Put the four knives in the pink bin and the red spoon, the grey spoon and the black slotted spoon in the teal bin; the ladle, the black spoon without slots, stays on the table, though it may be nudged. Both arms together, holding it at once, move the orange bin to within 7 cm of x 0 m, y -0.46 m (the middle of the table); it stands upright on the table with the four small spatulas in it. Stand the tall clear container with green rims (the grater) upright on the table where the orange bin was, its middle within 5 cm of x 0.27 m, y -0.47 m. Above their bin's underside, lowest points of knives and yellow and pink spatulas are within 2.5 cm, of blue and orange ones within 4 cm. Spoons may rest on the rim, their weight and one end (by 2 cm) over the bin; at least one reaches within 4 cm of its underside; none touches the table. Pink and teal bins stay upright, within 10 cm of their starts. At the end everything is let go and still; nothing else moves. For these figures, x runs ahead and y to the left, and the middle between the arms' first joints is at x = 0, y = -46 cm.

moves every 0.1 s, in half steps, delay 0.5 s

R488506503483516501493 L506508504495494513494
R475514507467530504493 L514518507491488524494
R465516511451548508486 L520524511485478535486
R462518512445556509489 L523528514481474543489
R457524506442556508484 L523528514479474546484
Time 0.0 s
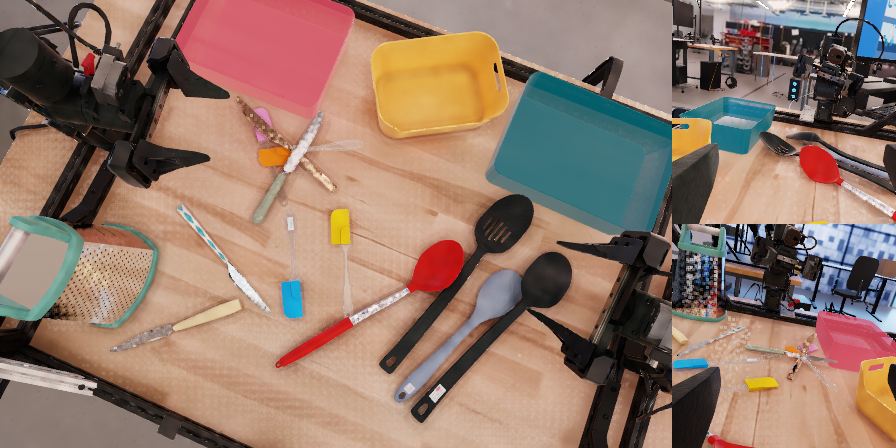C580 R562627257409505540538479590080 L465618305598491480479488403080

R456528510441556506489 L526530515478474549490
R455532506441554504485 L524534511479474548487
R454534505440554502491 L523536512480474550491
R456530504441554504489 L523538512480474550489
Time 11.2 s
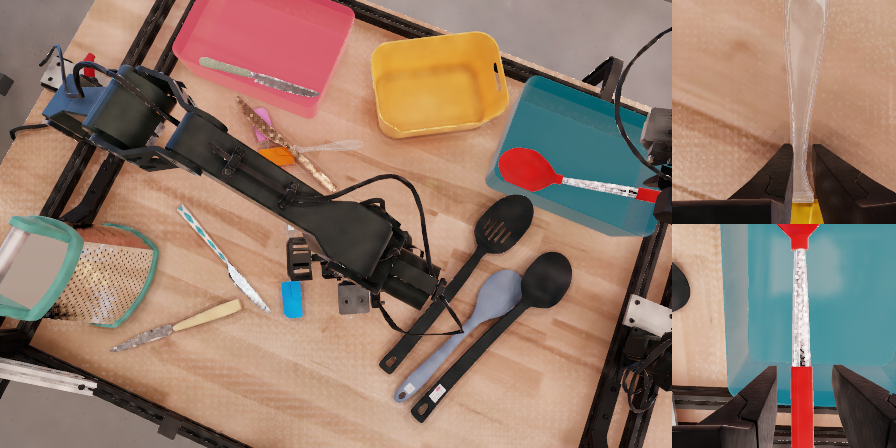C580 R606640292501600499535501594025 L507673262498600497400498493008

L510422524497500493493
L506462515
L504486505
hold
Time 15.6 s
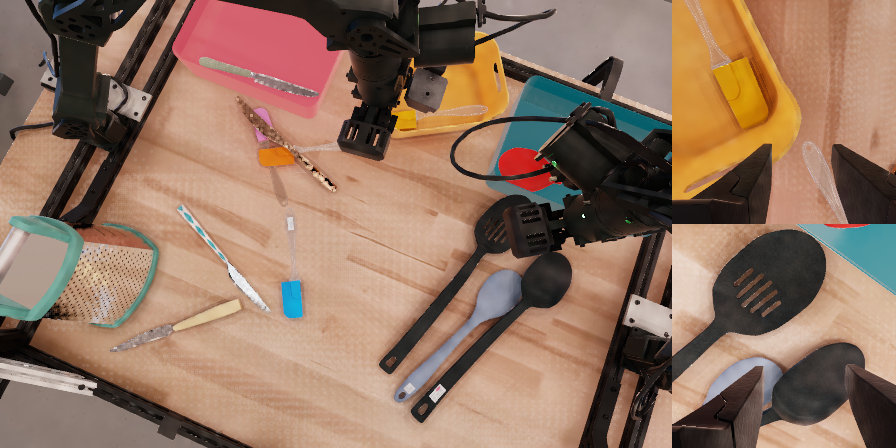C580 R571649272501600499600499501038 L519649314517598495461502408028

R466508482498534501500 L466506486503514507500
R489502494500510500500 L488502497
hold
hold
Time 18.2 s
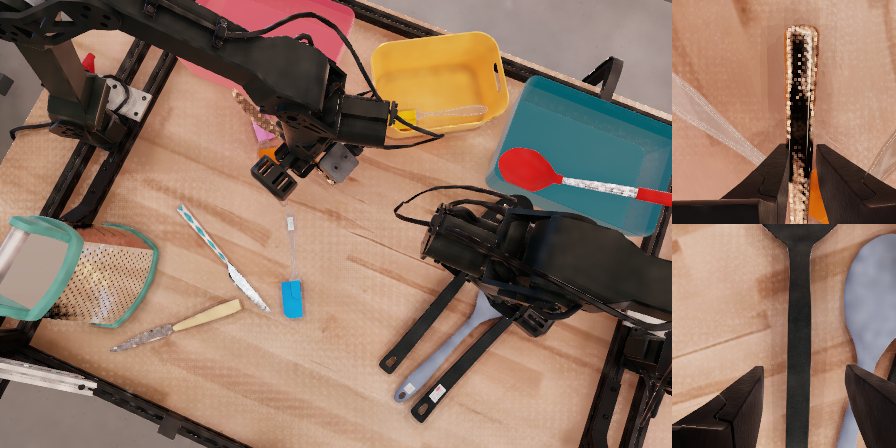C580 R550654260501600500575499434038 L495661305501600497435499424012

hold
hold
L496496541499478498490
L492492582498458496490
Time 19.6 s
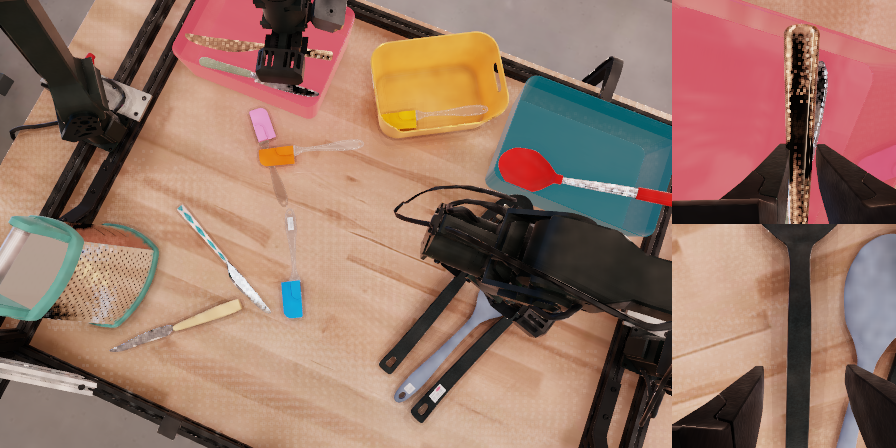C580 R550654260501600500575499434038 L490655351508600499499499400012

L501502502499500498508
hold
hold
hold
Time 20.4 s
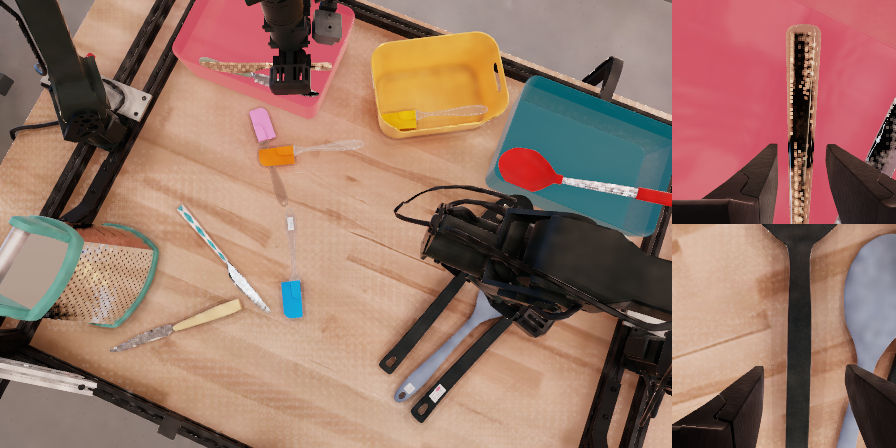C580 R550654260501600500575499434038 L490672352509600499501499400022

L493392438499494503509
L491422404500492504523
L492456379500490504518
L490478367498490505514
L489480368498490505505
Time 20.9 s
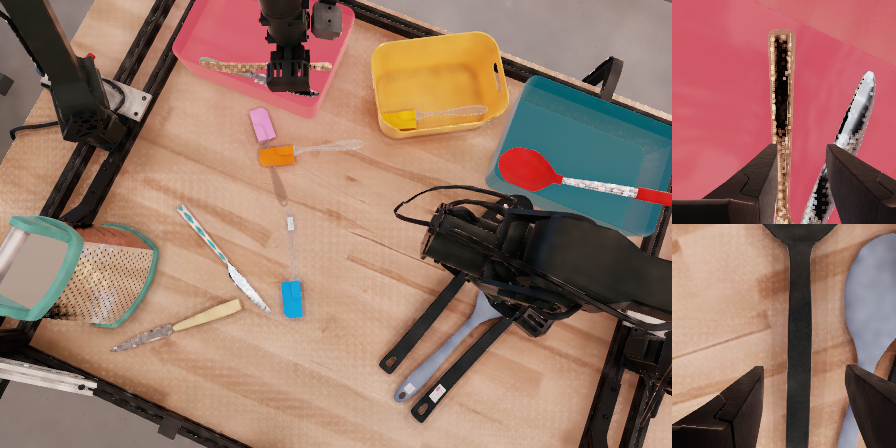C580 R550654260501600500575499434038 L490660348508600499502499400024

L493514403498492505500
L498548435499494503500
L498542475
L499514492
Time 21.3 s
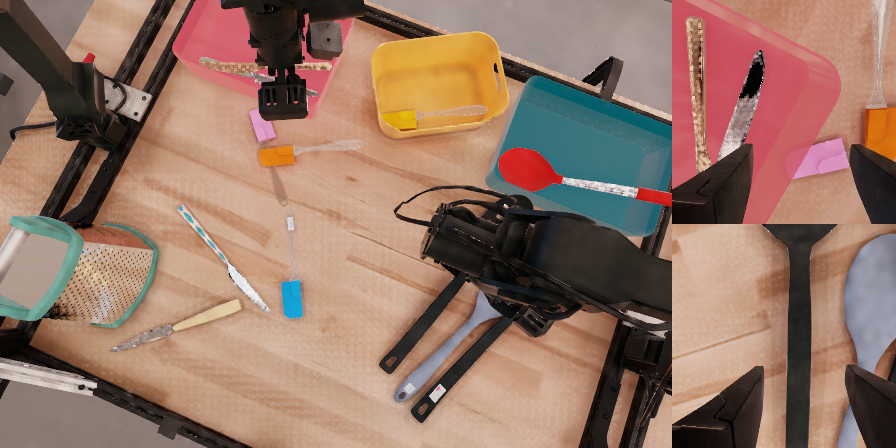C580 R550654260501600500575499434038 L488648326505600500508500400048

L501500502
hold
hold
hold
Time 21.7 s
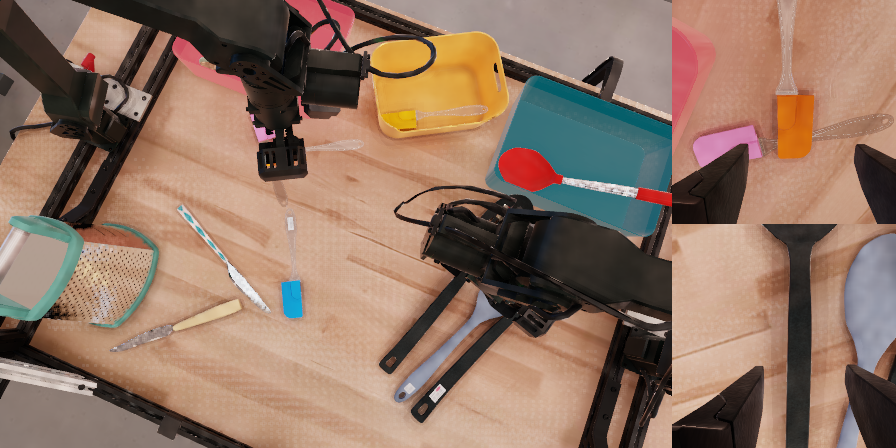C580 R550654260501600500575499434038 L487654311503600500513499401050

hold
L498536501
L497572503
L494588502
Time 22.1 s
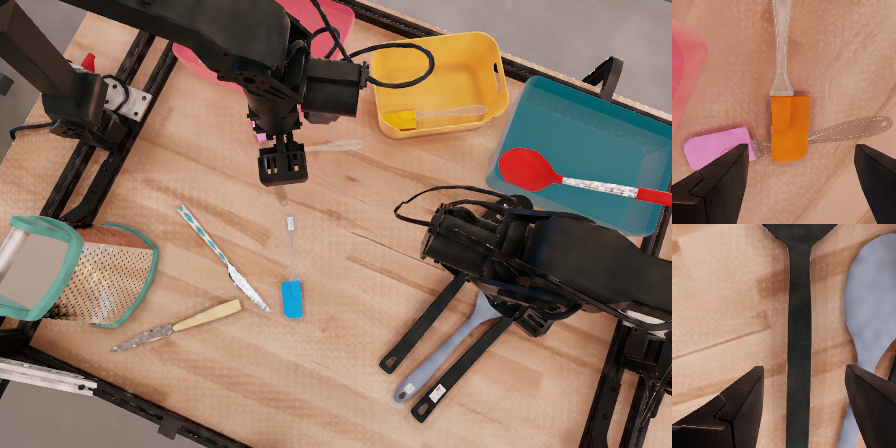C580 R550655260501600500575499434038 L487654312502600500513500401050

L497584503
L499560503
L500538500
L500516500500500500460
L496510502501500502460
L500502500500500500462
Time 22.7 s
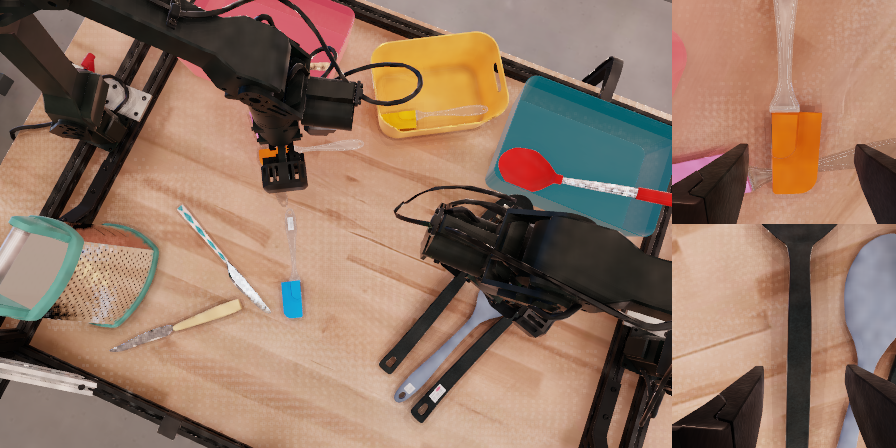C580 R550655260501600500575499434038 L486668313503600500513500401050

L498500501500500500471
L496480502501500502471
L496458502501500502471
L501420508
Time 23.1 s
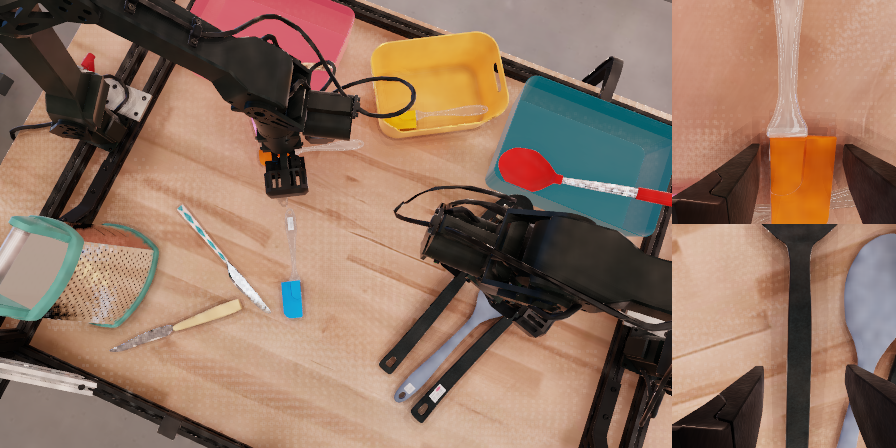C580 R550655260501600500575499434038 L486673313503600500513500401030

L505396517
L510402522
L508422523
L506460515
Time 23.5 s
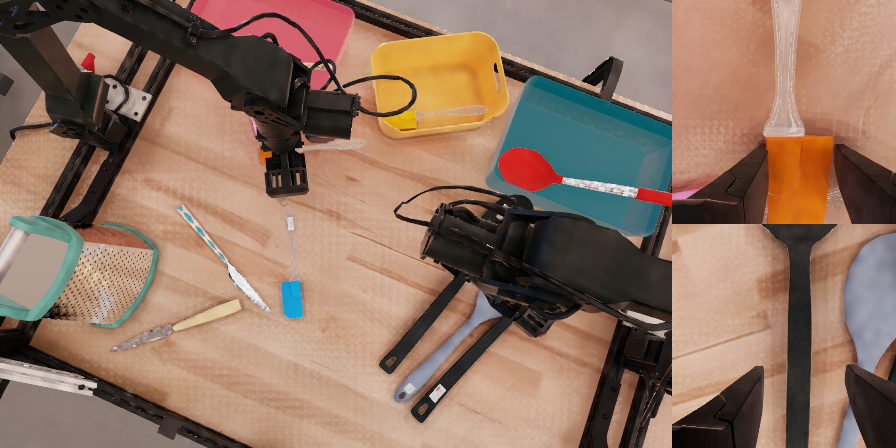C580 R550655260501600500575499434038 L486670313502600500513500401030

L502486506
hold
hold
hold
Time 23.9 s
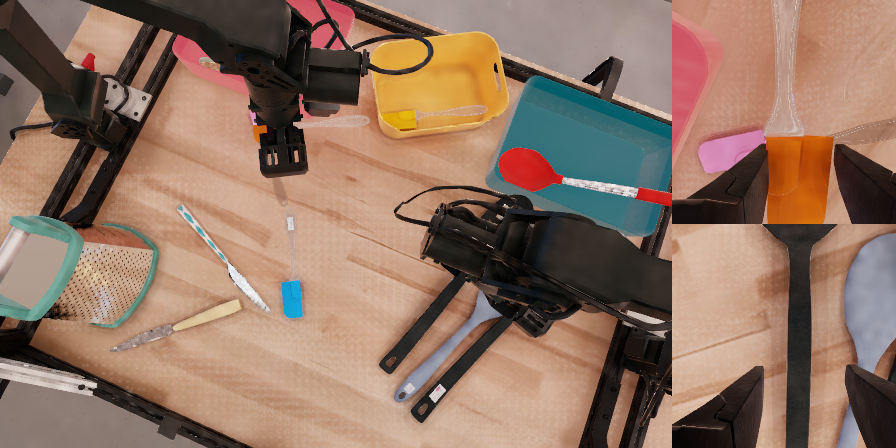C580 R550655260501600500575499434038 L488652316502600500513500401030

L541488509498500490490
L578476519497502482490
L612466528494502476490
L629464531493502475490
L638460532494502472490
L636460533494502472490
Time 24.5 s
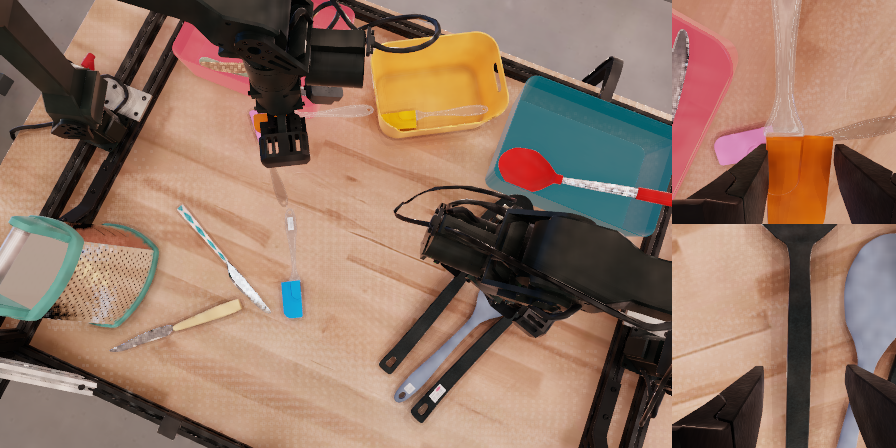C580 R550655260501600500575499434038 L490649318504600500513499401030

L628492530495502474490
L620524526493502475490
L580580520497502484490
L546614511499502492490
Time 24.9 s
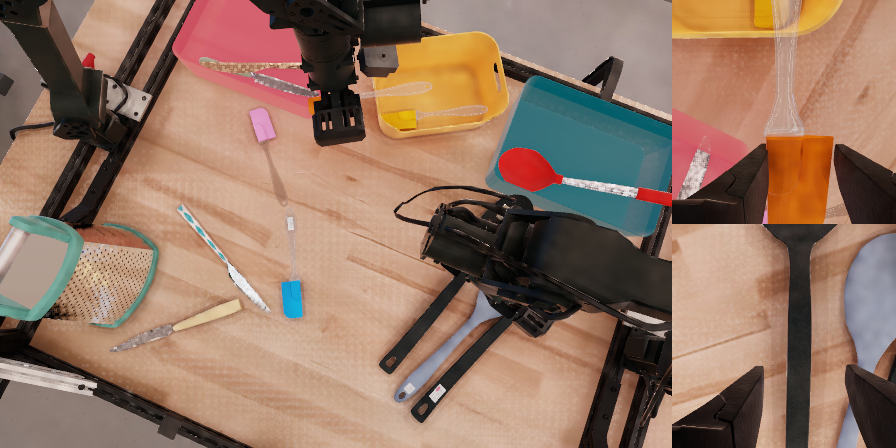C580 R550655260501600500575499434038 L515642324521598496511493401030

L516604502
L504574500
L501534502499500498514
L501514502499500498513
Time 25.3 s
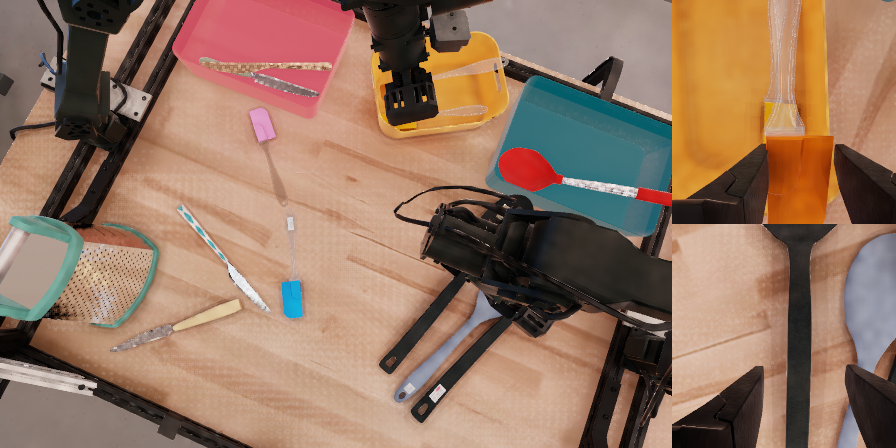C580 R550655260501600500575499434038 L537646329537593491508487401030

L500502500500500500511
hold
hold
hold
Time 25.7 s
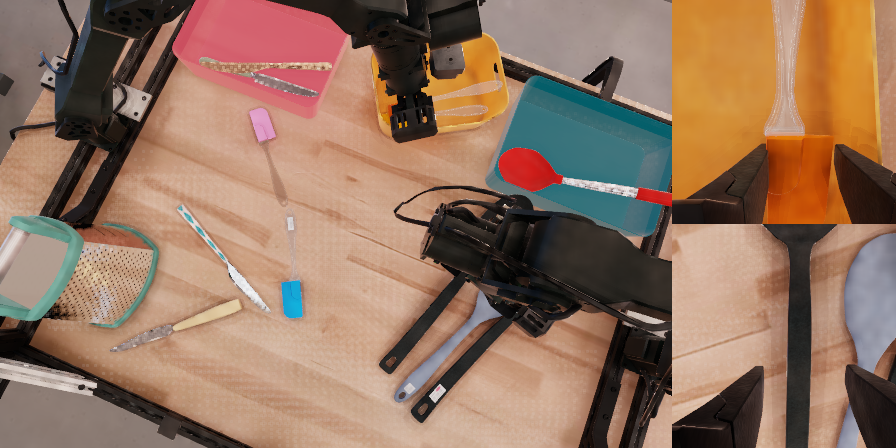C580 R550655260501600500575499434038 L538663329537592491508488401030

hold
L488462497503508501500
L473428494504516505500
L441408484509536507500
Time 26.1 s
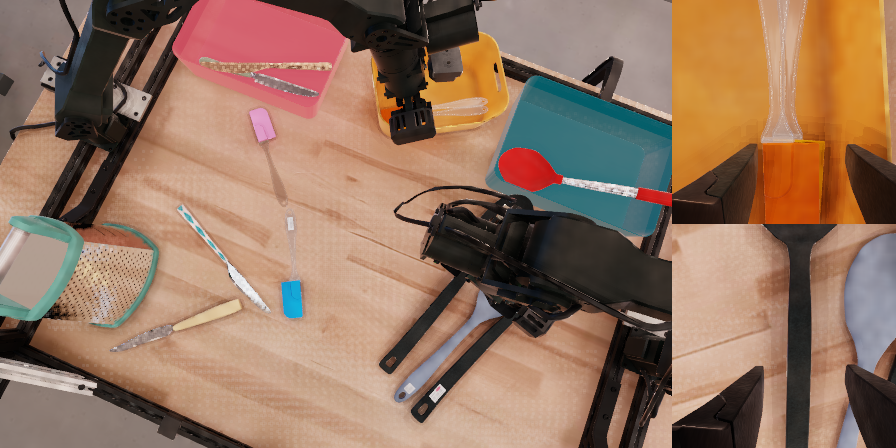C580 R550655260501600500575499434038 L538663329537592491508487401041

L414412476514552512500
L388458468519568514491
L375500467520576515491
L369526465520580515491
L370526467522582515500
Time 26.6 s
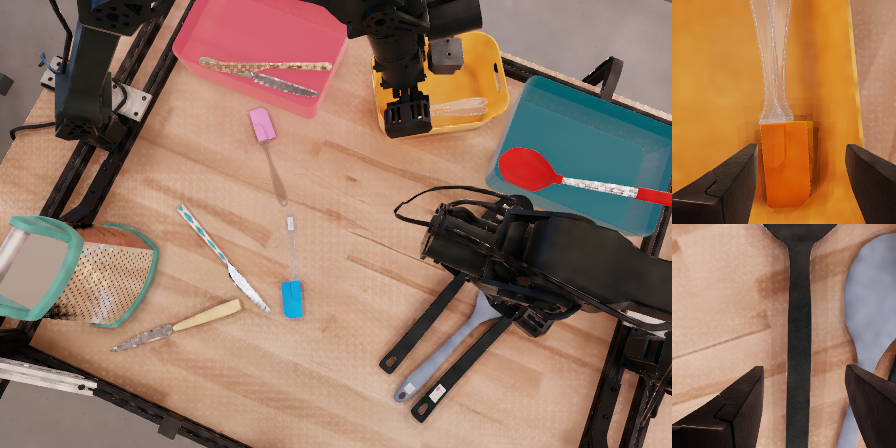C580 R550655260501600500575499434038 L533652327534594490496490401041

L370524467522580515500
L368526468522580516500
L388520472519568514500
L405516478516556511500
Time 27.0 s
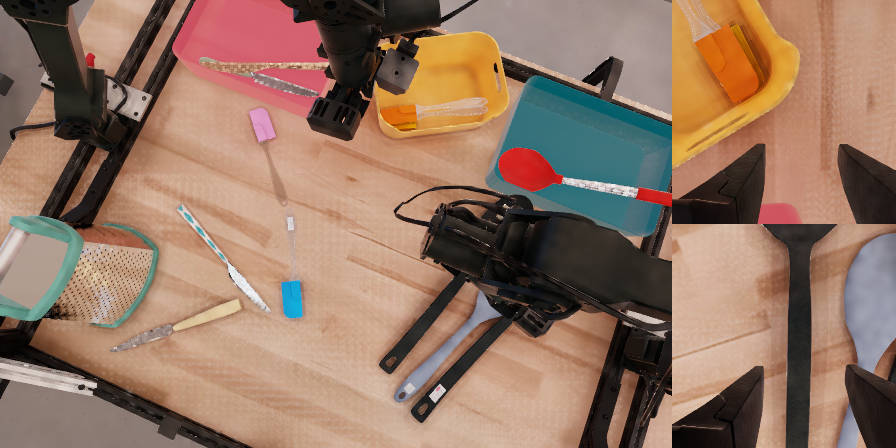C580 R550655260501600500575499434038 L510647318518597486448498415032

L451508488507530506500
L483504496503510501500
hold
hold
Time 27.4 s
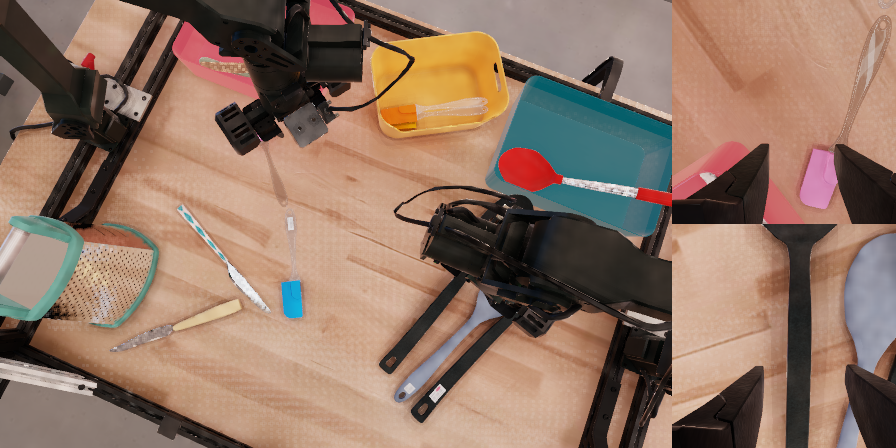C580 R550655260501600500575499434038 L483652309502600494411499455030

hold
hold
R500536500 L501536497
R497572499 L501572497
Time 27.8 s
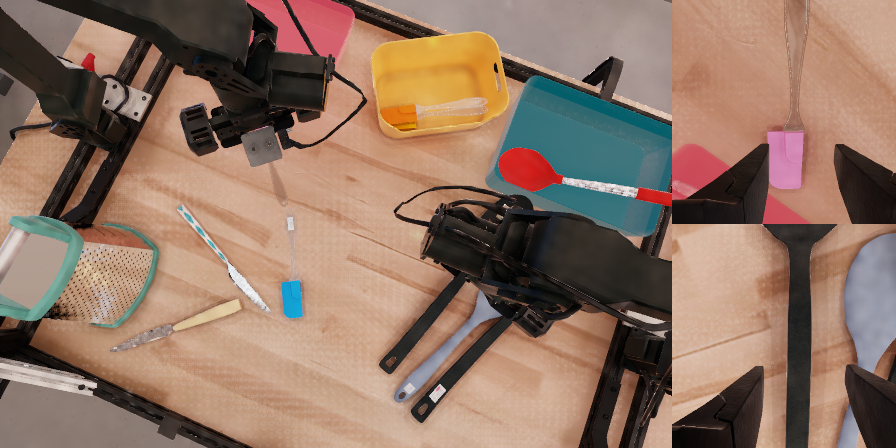C580 R550655260501600500575499434038 L476653307500600497406499466030

R499590498 L501588497
R497586499 L503582497
R499562498 L501560497
R500538500 L502538499
R500516500500502500463 L503518501500500500470
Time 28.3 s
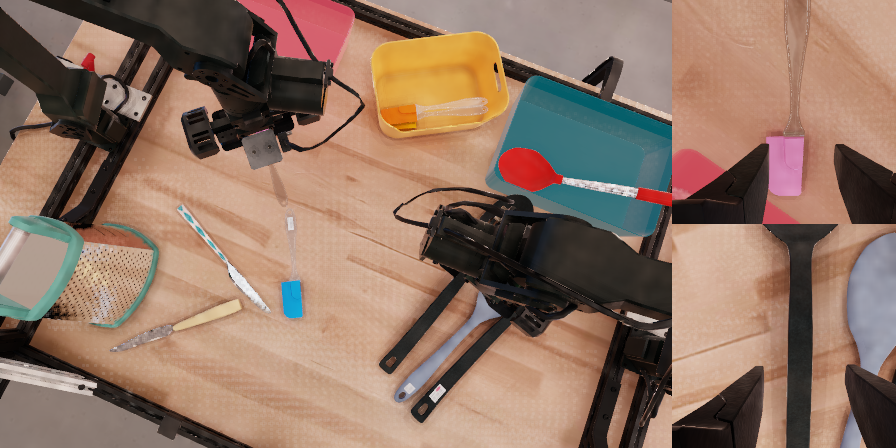C580 R550661260501600500575499434038 L476660307500600497406499466030

R502508499500502500463 L500508500501500502470
R500502500500502500476 L500502500500500500483
R502502499500500500483 L500500500500500500493
R500482500500500500483 L499478498498500501493
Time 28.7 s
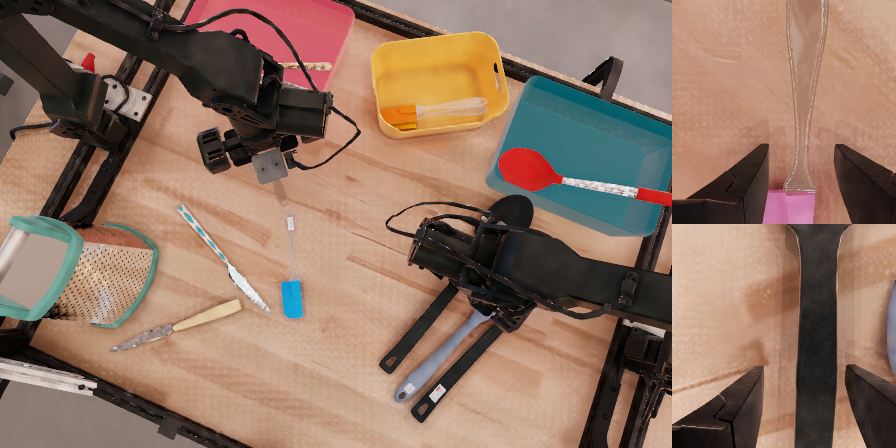C580 R550674260501600500576500434038 L476672307500600497406499466030

R502464499500500500483 L500456500500500500493
R507430495 L502420490
R514408487 L504396483
R519416483 L505402476
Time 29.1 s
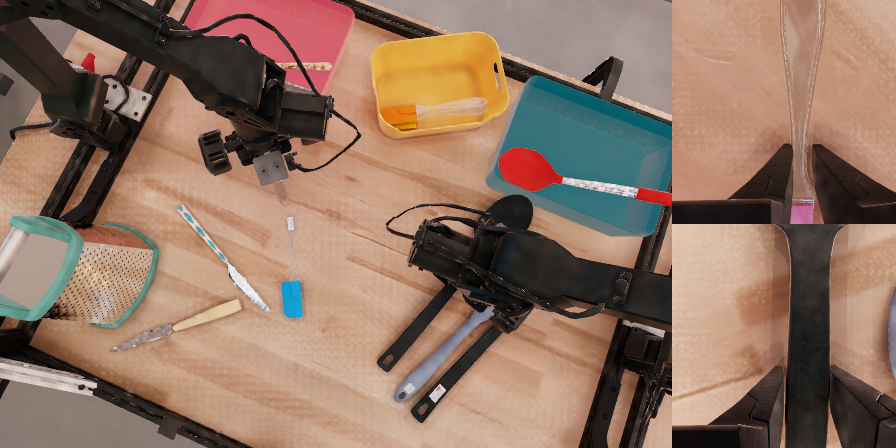C580 R550675259501600500575499434018 L476673307500600497406498466008

R521434478 L505422476
R510468489 L506460484
R503488497 L502486495
hold
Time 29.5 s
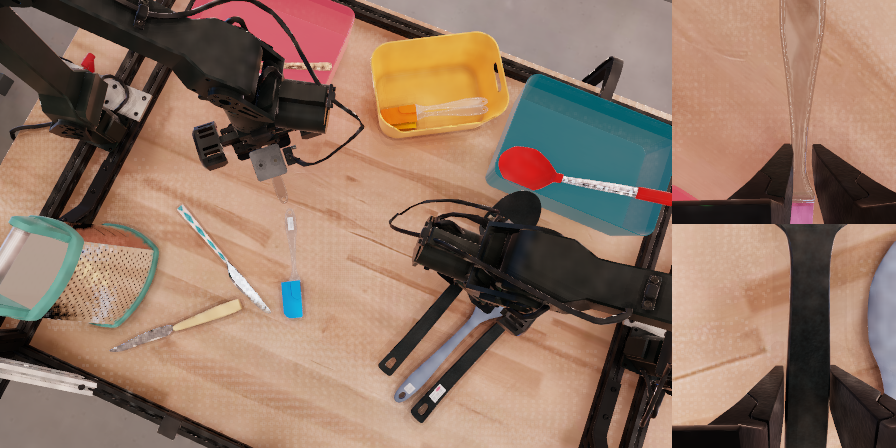C580 R551662259500600500575500434018 L477659305500600497406499467008

hold
hold
R527492521495478498490 L536486513496480495493
R554484544489458496490 L572472526492460492493
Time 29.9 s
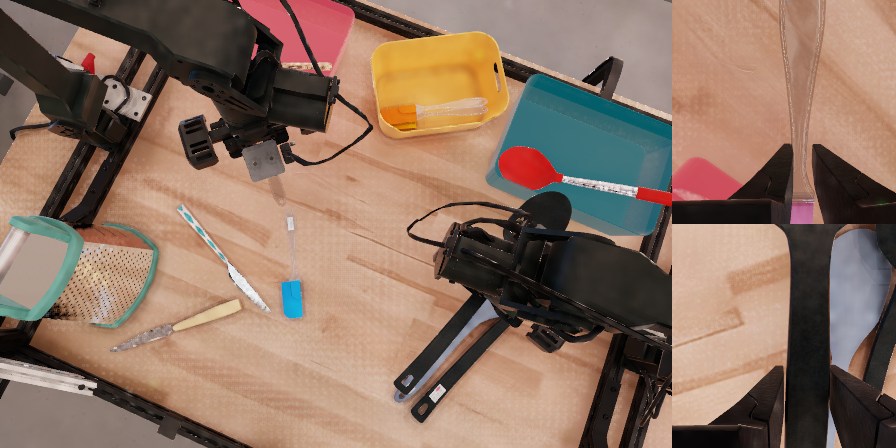C580 R554654256501600500575499434018 L478649302499600497406498466008

R581480565485436496490 L605458535490442487493
R592478571483426496490 L618456536488436483493
R596476576484422494490 L625454542488432481493
R598476575486422493490 L626458544488430481493
R599476577489424490490 L626462550487430480493
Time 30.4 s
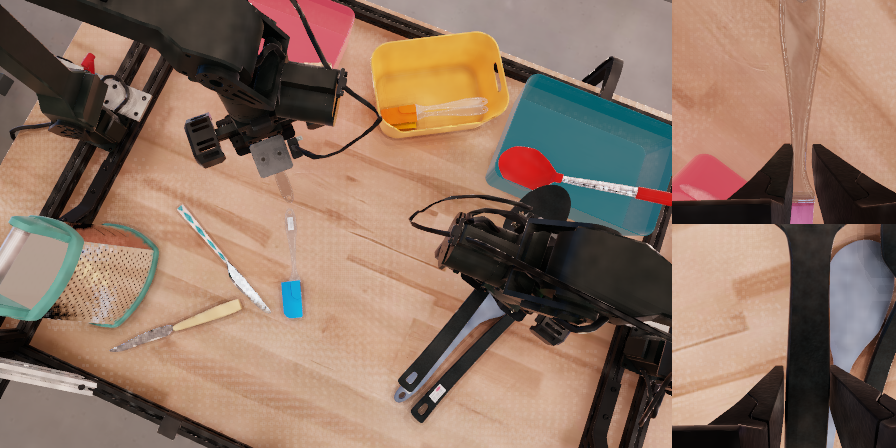C580 R558653261502600497583496445018 L485647305503600495411500454008

R599474579489422490490 L625468553486430478493
R598474582493420490490 L622482561485430476493
R600476581496422491490 L619494568486430473493
R598502575489422490490 L598542565489442479493
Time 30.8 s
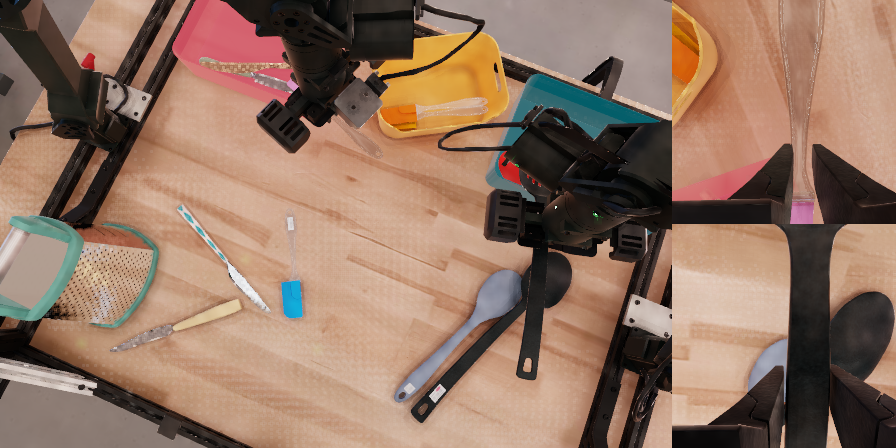C580 R576648275509599486599490494018 L511638315518598493441505419008

R591530574483424490490 L578582554490452487493
R570568557472438490490 L548616531494472501493
R551592543467452490490 L527624517497486508493
R528582525475476493490 L509600507499496507493
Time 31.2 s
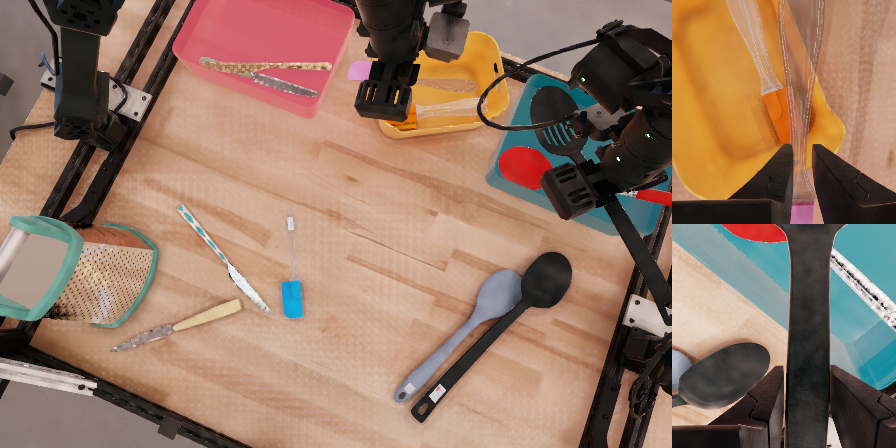C580 R595643291522597487587487547018 L536635329536593498488503401008

R516560513488488497490 L503570503498498505493
R506530504496496500514 L502532499499500503514
R503512501498498501513 L500510500500500500512
R501502502500500500511 L500502500500500500510
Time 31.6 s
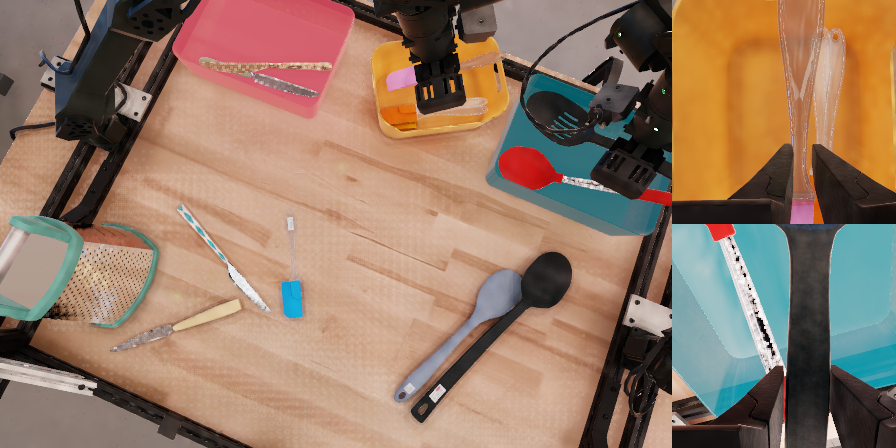C580 R609655302532593481558496581018 L546655338538592504511499401008

hold
hold
hold
hold
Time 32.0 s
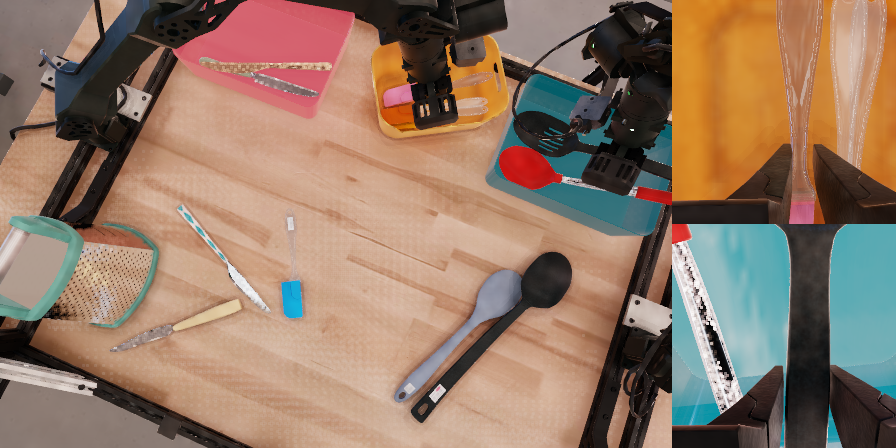C580 R612663303534591478554500584029 L546664338536593504512499401018

R497466497509502501500 L492470492499494498500
R496430495520504502500 L485438485497488499500
R481400480530516504500 L467418460494474501500
R470390467533526505500 L455414445493464503500
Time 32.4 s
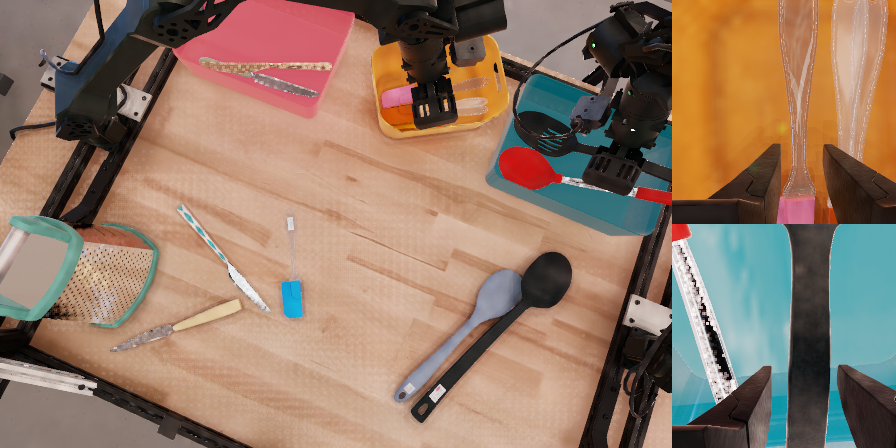C580 R611663303534591478554500584030 L546664338536593504512499401019

R443422438525548507500 L439444424488452507500
R423456418517562508500 L430472413486446508500
R411496405507570510500 L423500407485442511506
R411518405501572513500 L424510404485442511506
R411528405499572513500 L424516404485442511505
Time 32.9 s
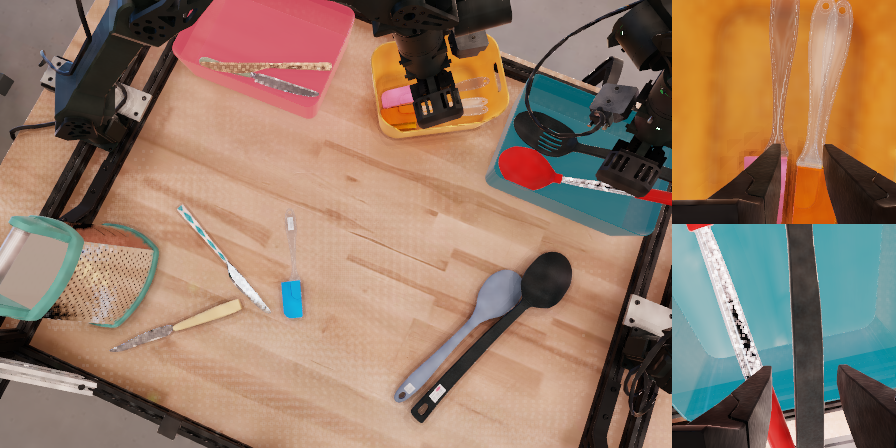C580 R608645300532594491562486578030 L541650332534594507528497404019

R409528406503572512500 L423516403485442511500
R409528406507574510500 L424514404485442511500
R409528406508574509500 L424510404485440511500
R410526408509574507500 L423512403485442511500
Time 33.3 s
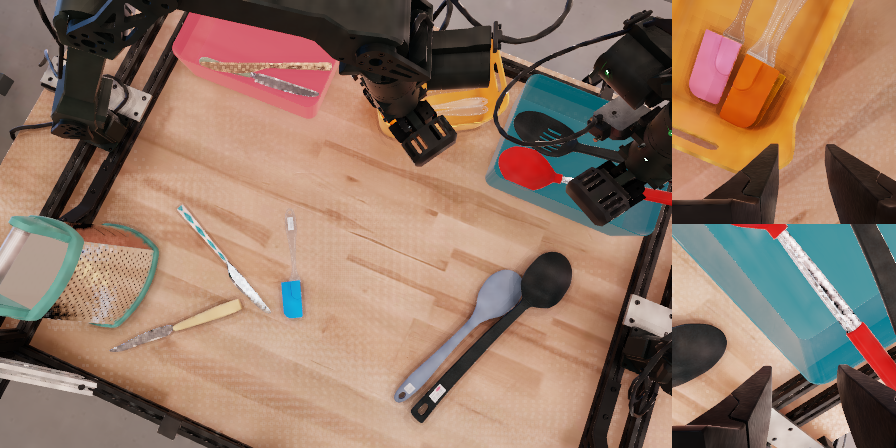C580 R593641283523596487590484541030 L525647315524596511562493422024

R412526407511572506500 L423512403485442511500
R412526407513572505500 L423512403485442511500
R412526407515572504500 L423512403485442511500
R427522422512562503500 L436512419489452509500
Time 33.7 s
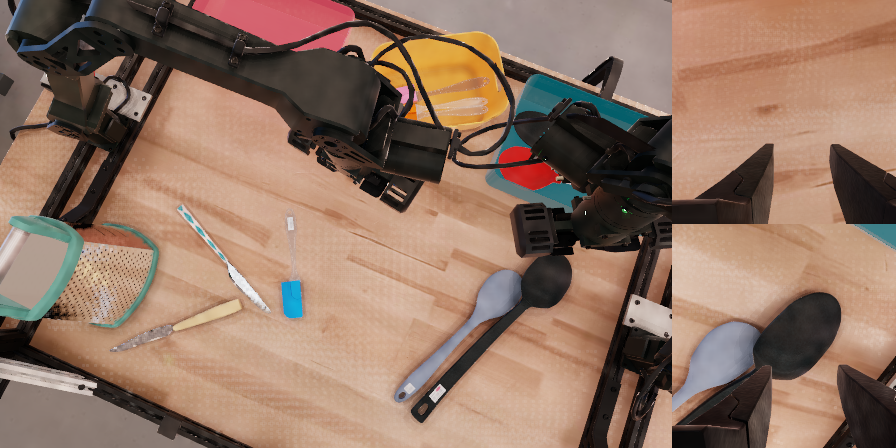C580 R575647265510598485599489491030 L508650298513598512589494454026

R438518437512552502500 L447510433491462508500
R467510469507526501500 L472504466495480504500
R489504490503508501500 L492502491498494501500
hold
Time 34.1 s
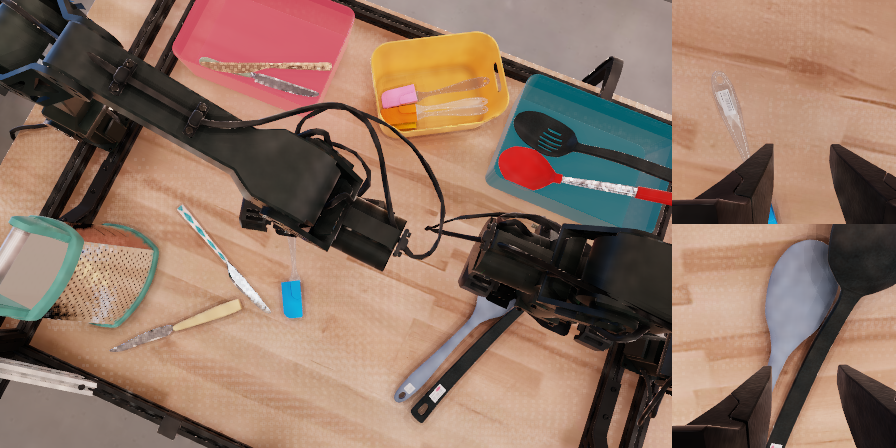C580 R558652247502600494582495444030 L491652279503600507600498494026

hold
hold
hold
R497536497 L499536498
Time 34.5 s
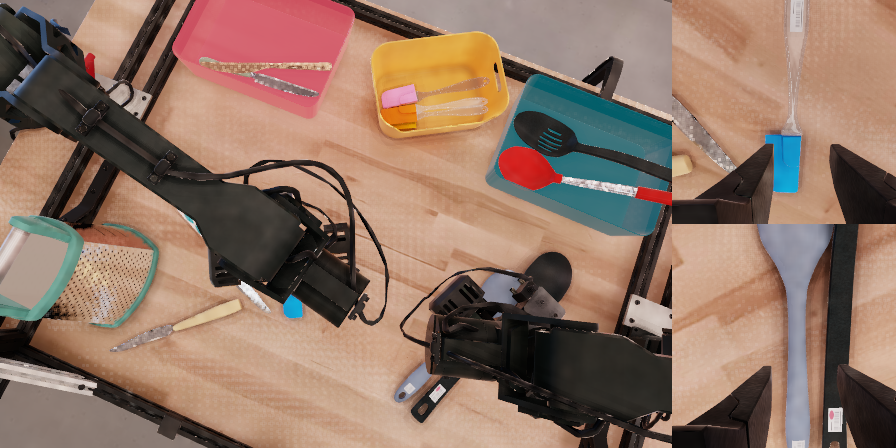C580 R551655239501600500568499426030 L483653270499600504599501512026

R496572495 L497572493
R496588495 L497588493501502502500
R495584498 L500584496
R497560499 L501558497
R500538500 L502538499
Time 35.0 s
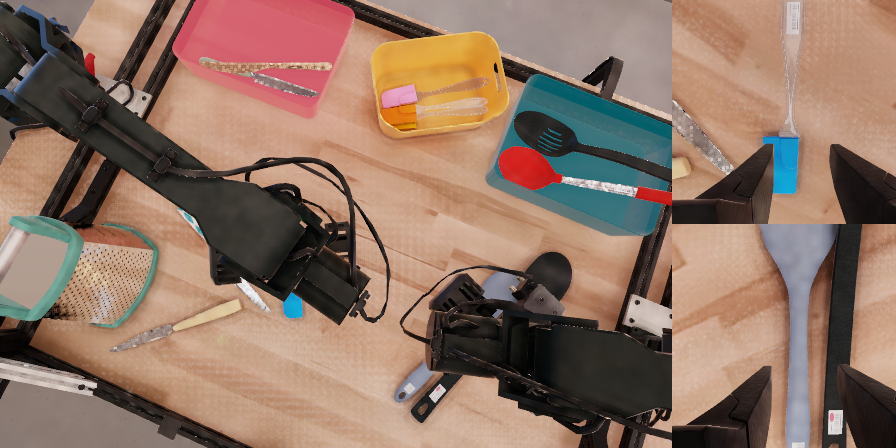C580 R551657239501600500568499426030 L483655270500600504599500511026

R498516501501498502471 L502516499499502498474
R498508501500500500471 L500510500500502500474
R498502501500500500483 L499502498500500500486
R498498501500500500487 L502498499500500500492
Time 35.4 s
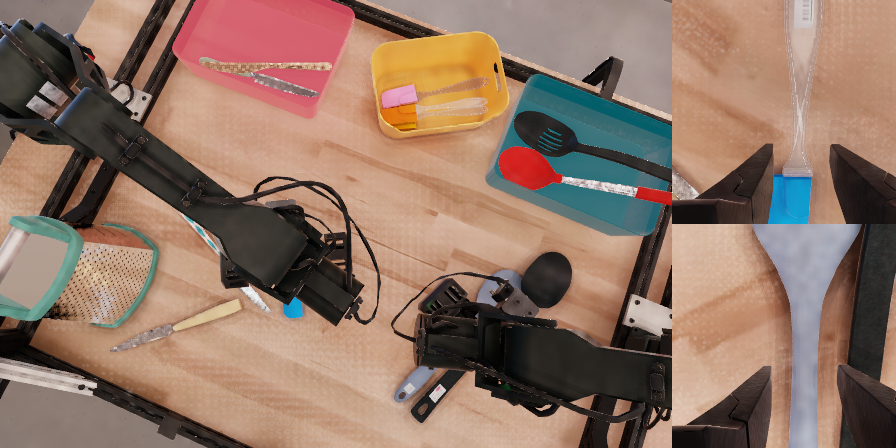C580 R550673238500600500568500426030 L483671269500600504599500511026

R500480500500500500487 L500478500500500500492
R501462502500500500487 L498458501500500500492
R508432508 L503420507
R513408514 L509394516
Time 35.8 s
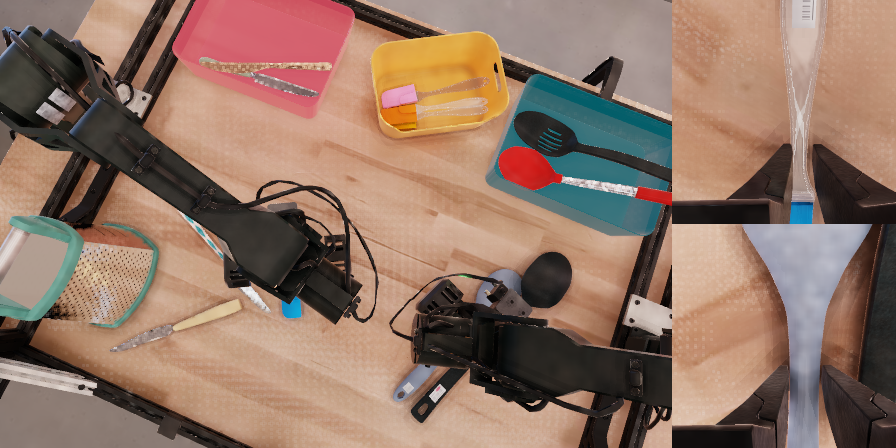C580 R551675238501600500568499427014 L483673270499600504600500510008

R515414520 L516400521
R518434523 L516422521
R511468515 L510460513
R502488506 L502486504
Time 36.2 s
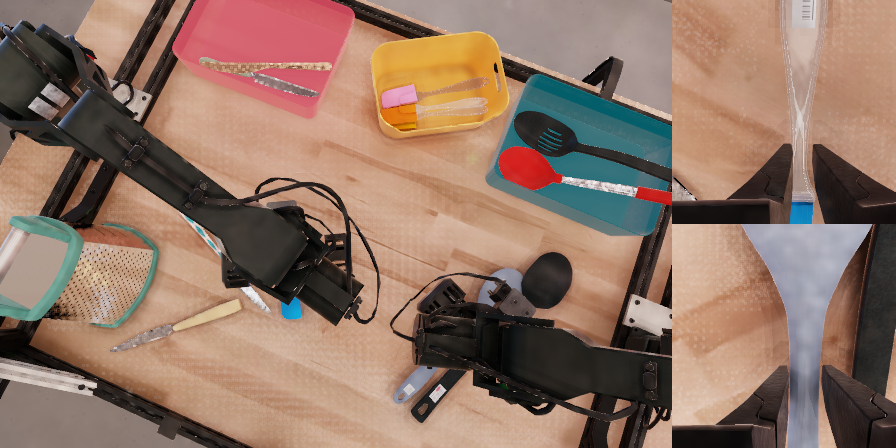C580 R550668239501600500568500427014 L483665270499600504599500510008

R499500498
hold
hold
hold
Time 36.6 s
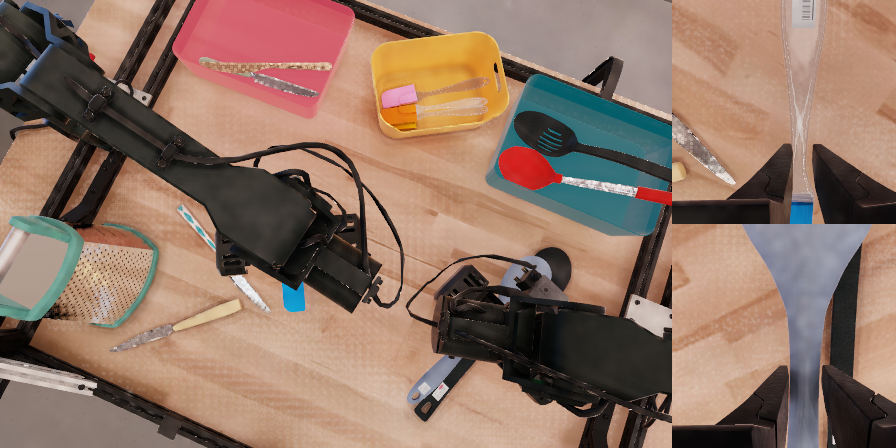C580 R554654242501600500568499427014 L486649274499600504599501510008

hold
R520496526497482499490 L522492532505516496492
R539492551496464500490 L546486565510534493492
R564490577490444498490 L567480595513550490492
R572490586488436497490 L574478605515556489492
R578490595488432497490 L579478612517558488492
R577490593489428496490 L579478612519560488492
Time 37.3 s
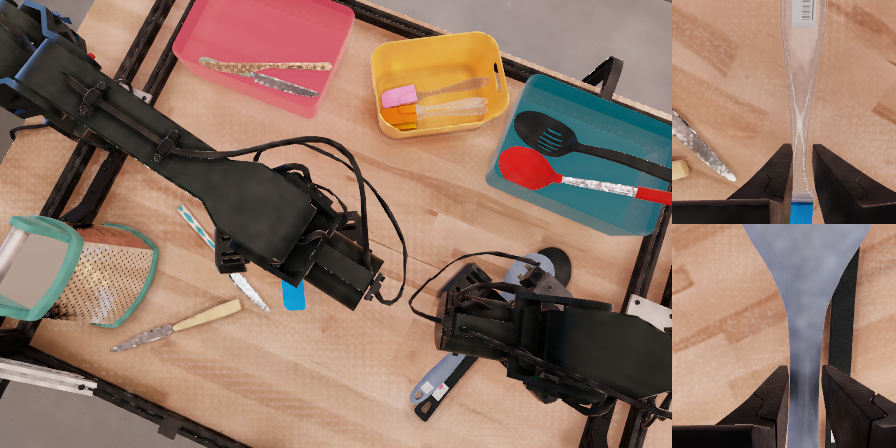C580 R554654244501600499570499428014 L487649275500600504600500508008

R578488595489428494490 L578476610520560487492
R577488593489428494490 L578476610520560487492
R575488594491430493490 L579476612520560485492
R578488595491430493490 L581476611520560485492
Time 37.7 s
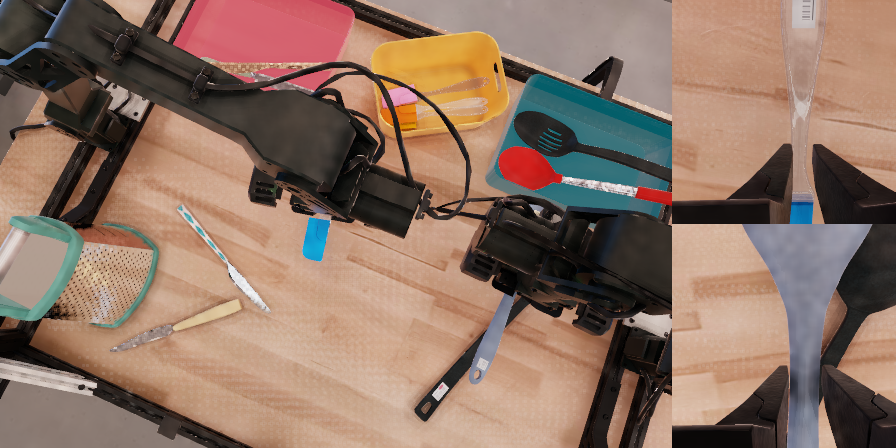C580 R567652260504599490593493464014 L504645295509599511595495470008

R578488595492430492490 L579478612521560484492
R578488595492432492490 L578482610521560482492
R577490593491432493490 L574516601519554488492
R578496595491430493490 L570550592515552494492
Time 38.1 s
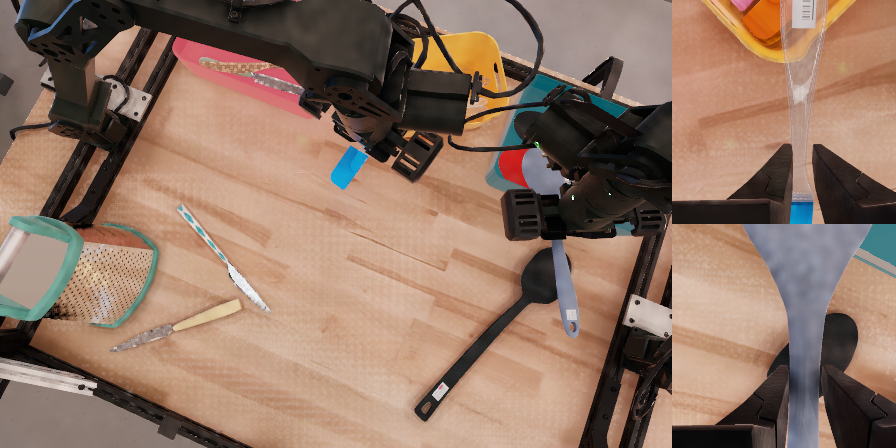C580 R581650279512598484599490513014 L521640316523596515573493432008

R566524583482438495490 L548590562508536503492
R556550569475446493490 L530608535502522510492
R533554542481468495490 L514594512500508511492
R514546518490486498490 L503568503501502506492
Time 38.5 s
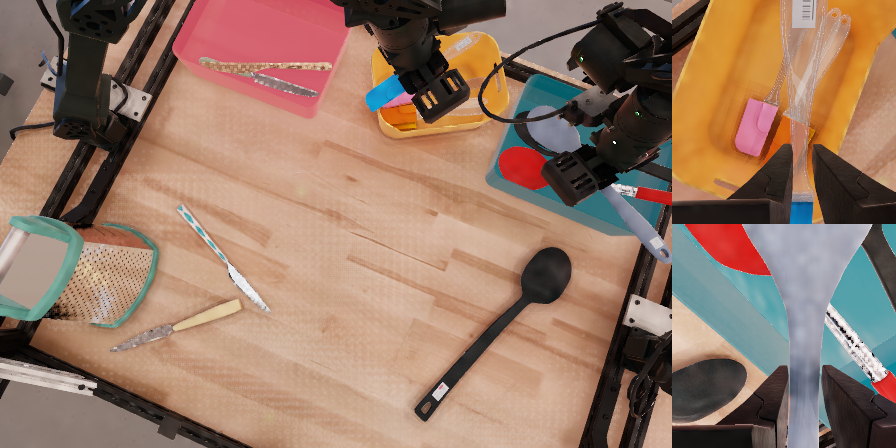C580 R596648299521597486582490557014 L538638336539591512539496408008

R504526505497498497514 L502530499501500502514
R501512502499500498514 L500512500500500500512
R500502500500500500512 L501500502500500500509
hold
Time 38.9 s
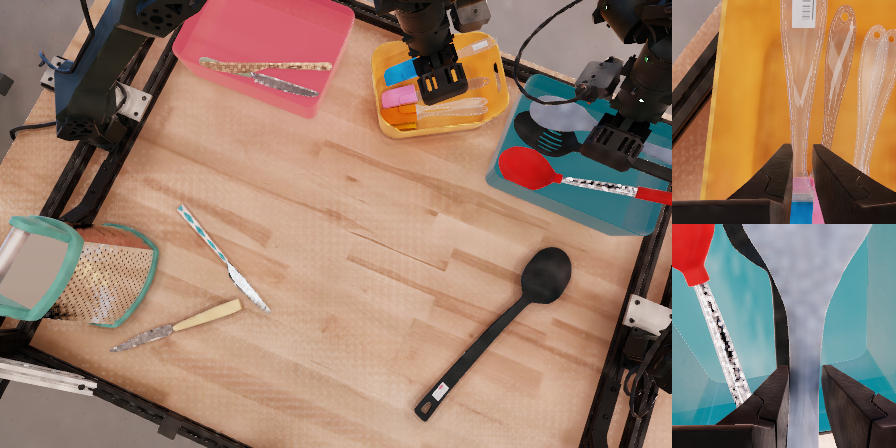C580 R607656311529594481554500584014 L545658344536593508522500402008

hold
hold
hold
hold
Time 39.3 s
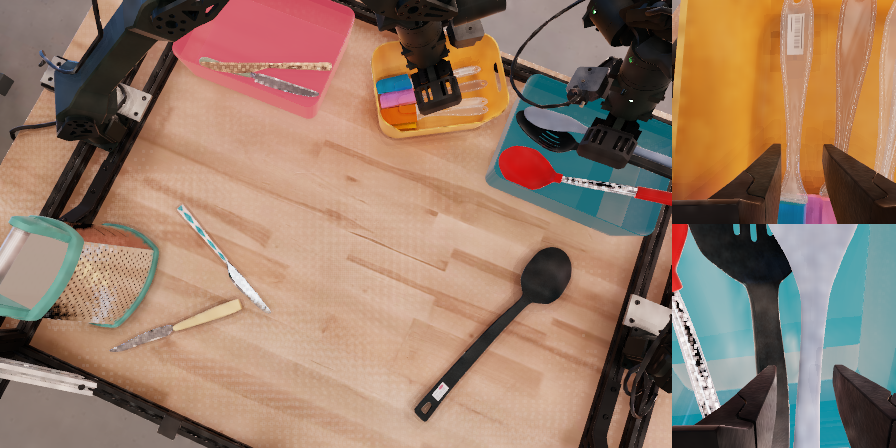C580 R607659312530593480554500584027 L545662344535593508522500402019

hold
R484496509504510505500 L491492495505520502500
R469494518507518510500 L480486489509540505500
R449488529513530516500 L467480484515560509506
R438484533515538520500 L462478482517568510506
R432482538517544523500 L459476481520574511506
R430482539517544523500 L459476481520574511500
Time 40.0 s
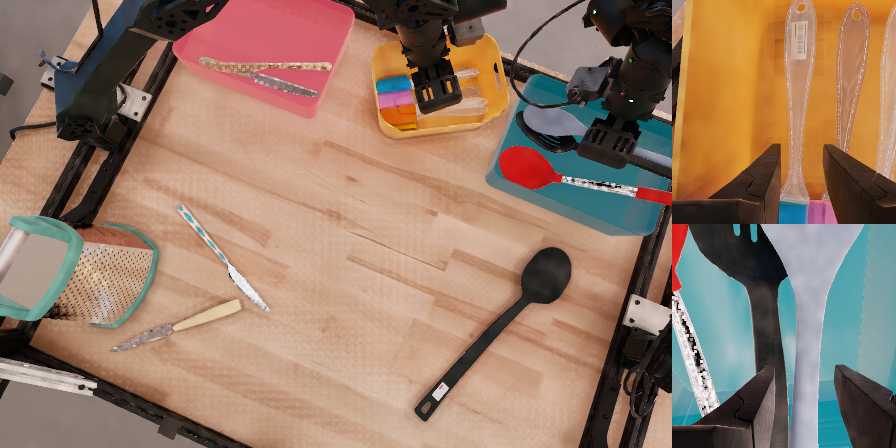C580 R607659313529594481555500583027 L545662344535593508519501402019

R430482539518542523500 L459474481519574509500
R428482540518542523500 L459476481517574510500
R430482539517542523500 L459476481518572512500
R431480541517544523500 L460476483520572511500
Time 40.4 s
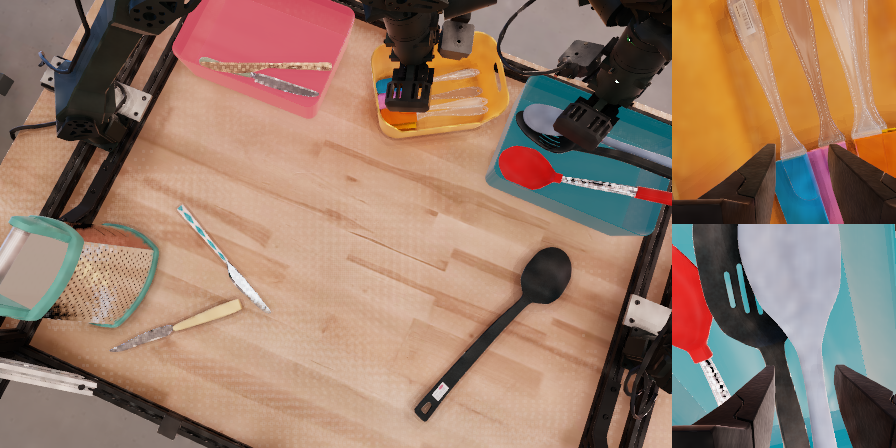C580 R595656319513598485574500567027 L538657338531595501473510404025

R432480540516542521500 L458476483520574511500
R436482539516540521500 L458476483520574511500
R448486531513532516500 L465478485517562508500
R460490524510524513500 L473482488513550505500
